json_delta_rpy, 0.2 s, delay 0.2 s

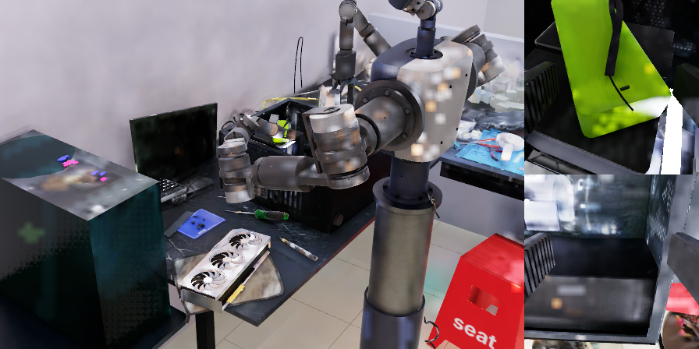R 447 -426 293, -5 4 -100, -2 -100 -4, 73. L 576 -227 223, 24 -83 -50, -96 -28 0, 75. Camera -625 1514 1222, 52 -71 -48, -81 -59 0

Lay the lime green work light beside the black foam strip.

{"right": {"grip": 0.99}, "left": {"grip": 0.48}}
